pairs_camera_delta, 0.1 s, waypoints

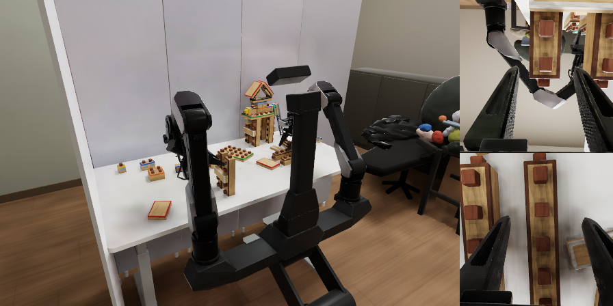R 276 -35 1424, -53 85 8, -44 -35 83, 61. L -40 29 1046, 77 31 56, -45 -35 82, 51. Camera 613, 0 -91 -41

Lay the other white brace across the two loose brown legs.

R: position x=+1 y=-20 z=+6 rotation rx=-0.2 ry=+12.3 rz=+0.4 grip=+2 | L: position x=+0 y=-1 z=-1 rotation rx=+0.2 ry=+0.0 rz=+0.5 grip=+1
